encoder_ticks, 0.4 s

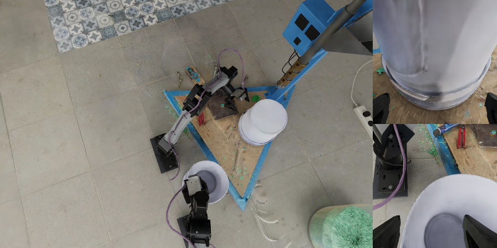R joints 66 46 43 -38 -9 -16, 83 23 215, 16 74 -65, 99 -11 12, 58. L joints 28 144 119 -72 69 97, 483 310 106, 40 -84 -36, -90 -43 1, 88. Camera 42 10 1262, 10 26 -96, 94 -35 0
2802,2574,2541,1610,1945,1860,58,2367,3686,3398,1231,2828,3147,88

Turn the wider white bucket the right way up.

2431,2868,2670,1714,1619,1660,71,2367,3707,3415,1209,2854,3172,88
